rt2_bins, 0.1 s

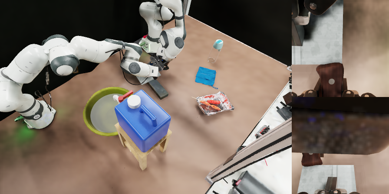R 253 282 58, -14 67 -73, 94 -15 -31, 1. L 219 364 47, -43 2 -90, -90 12 43, 28. Camera 842 -366 1004, -41 39 -82, 68 73 0

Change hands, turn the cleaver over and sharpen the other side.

0 128 128 128 128 128 128 255 128 128 128 128 128 128 255
